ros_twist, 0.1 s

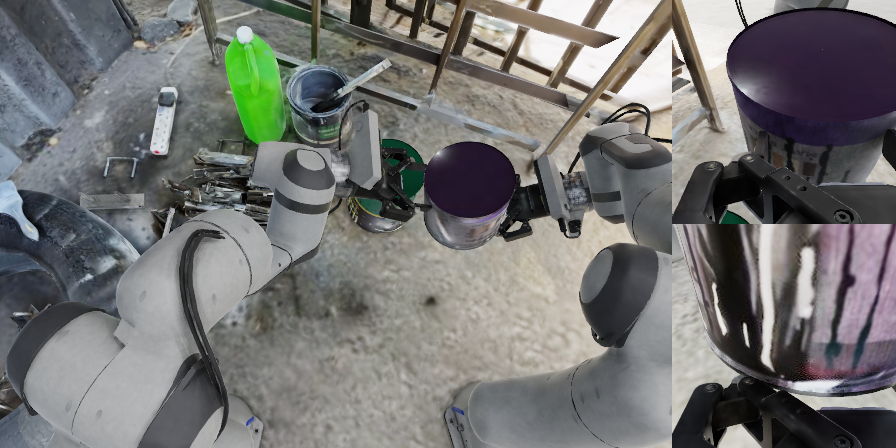R 426 -301 200, 1 88 -47, 100 -2 -3, 88. L 427 -159 340, -3 -95 -31, -100 3 2, 87. Camera 37 50 1124, 38 -3 -93, -5 -100 1

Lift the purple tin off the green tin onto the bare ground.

right_twist: {linear: {x: -0.093, y: -0.063, z: -0.059}, angular: {x: 0.00, y: 0.00, z: 0.00}}
right_gripper: {position: 0.088}
left_twist: {linear: {x: -0.088, y: -0.063, z: -0.055}, angular: {x: -0.07, y: 0.03, z: 0.01}}
left_gripper: {position: 0.087}
